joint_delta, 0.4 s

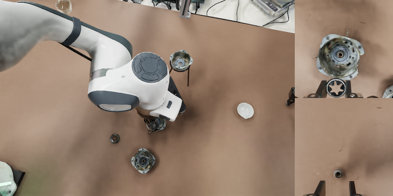R joints -5 26 7 -123 -5 148 3, 570 -511 47, 0 0 -100, 1 -100 0, 34. L joints -17 29 -39 -117 28 137 -19, 341 46 97, 0 0 -100, -81 -58 0, 28. Camera 147 1 757, 38 9 -92, 25 -97 0

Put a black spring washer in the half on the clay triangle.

R500500500500500500500501 L443596549582545505478472
